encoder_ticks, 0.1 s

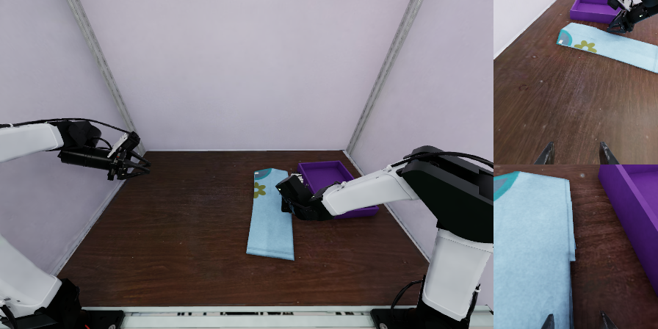R joints 45 110 54 2 36 37, 372 -177 32, 75 -9 -65, -9 -100 3, 35. L joints 11 97 79 -60 60 76, 360 325 206, 27 -82 -50, -95 -31 1, 36. Camera -79 3 575, 78 0 -63, 0 -100 0
2555,3298,2666,2074,2460,2464,35,2178,3157,2943,1368,2726,2912,36

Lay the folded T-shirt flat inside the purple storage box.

2567,3285,2680,2098,2497,2456,36,2178,3157,2943,1368,2726,2912,36
